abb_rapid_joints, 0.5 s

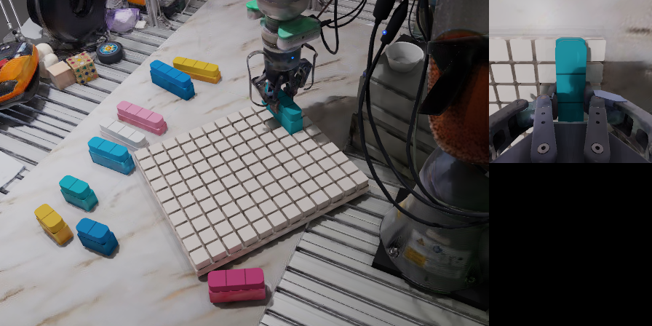R joints -23 22 0 -115 0 42 12, 386 -168 72, 0 0 -100, -56 -83 0, 31. Camera 75 552 758, 33 -58 -75, -89 -45 -5
MoveAbsJ [-23.4,22.2,-0.1,-115.5,-0.5,42.1,11.6], vmax, fine, tool0;
g_MoveTo 31.0;

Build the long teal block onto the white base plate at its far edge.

MoveAbsJ [-23.4,23.0,-0.1,-115.6,-0.4,41.4,11.5], vmax, fine, tool0;
g_MoveTo 0.0;
